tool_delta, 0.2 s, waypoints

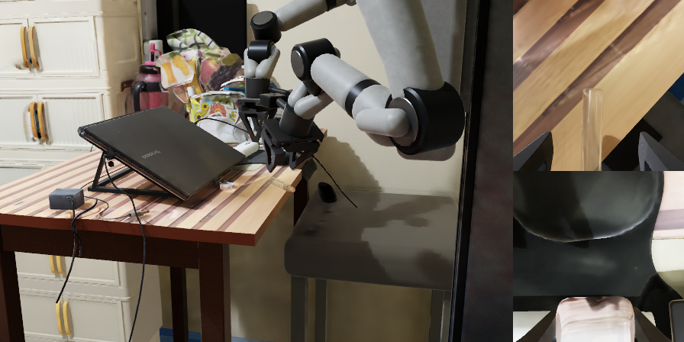R 2 247 1338, 0 100 0, -36 0 -93, 37. L 46 261 1101, -24 87 43, 88 1 47, 47. Camera 307, 0 24 97, 100 1 0

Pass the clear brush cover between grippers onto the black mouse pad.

R503500520500500500487 L500500500500500500501
